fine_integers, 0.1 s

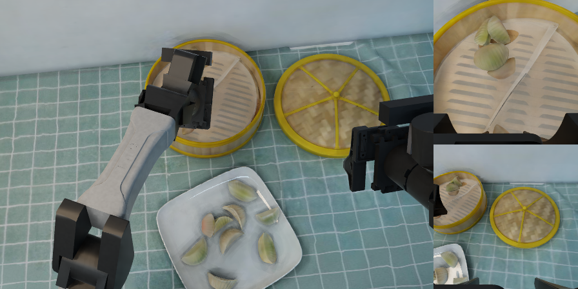R 319 -243 216, 73 9 -68, 6 -100 -7, 74. L 524 33 44, 52 -19 -84, -27 -96 5, 45. Camera 85 40 910, 40 -5 -92, -14 -99 0
31911,-24333,21557,-27959,-393,-12194,7357,52360,3334,4413,28700,-3710,8445,4540

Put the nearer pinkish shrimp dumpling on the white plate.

31900,-24339,21550,-27959,-382,-12203,7400,52484,3459,4124,28728,-3645,8495,4756
